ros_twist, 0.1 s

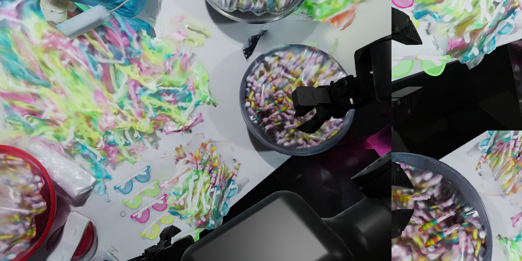R 183 -354 136, -1 24 -97, 88 -46 -12, 33. L 68 127 45, -6 -31 -95, -98 18 0, 69. Camera 178 8 1090, 15 -9 -98, -53 -85 0

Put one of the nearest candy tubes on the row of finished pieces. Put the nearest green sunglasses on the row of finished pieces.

right_twist: {linear: {x: -0.013, y: 0.005, z: -0.064}, angular: {x: 0.00, y: 0.00, z: 0.00}}
right_gripper: {position: 0.022}
left_twist: {linear: {x: -0.003, y: 0.000, z: -0.071}, angular: {x: 0.00, y: 0.01, z: 0.03}}
left_gripper: {position: 0.054}
